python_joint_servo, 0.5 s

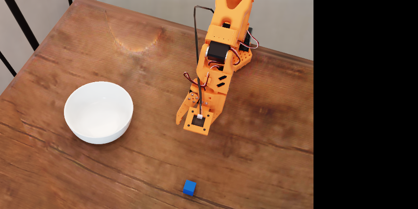R joints -3 -12 35 43 -85, 222 -1 48, 39 0 -92, -7 100 -3, 42. Camera 650 91 719, -54 -22 -81, -37 93 0
arm.servo_j([-0.052, -0.201, 0.604, 0.752, -1.484])
arm.gripper.move(0.042)

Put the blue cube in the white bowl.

arm.servo_j([-0.099, 0.280, -0.010, 0.898, -1.539])
